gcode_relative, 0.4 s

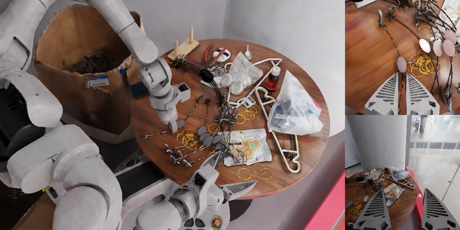R 369 -265 212, 93 -1 -36, 0 -100 2, 119. L 419 59 18, 15 -3 -99, -22 -98 0, 21. Camera -78 -486 1104, 40 44 -80, 73 -68 0

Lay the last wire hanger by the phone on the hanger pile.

T2 G91 G1 X0.0 Y0.0 Z0.0 A0.0 B0.0 C0.0 S22.0
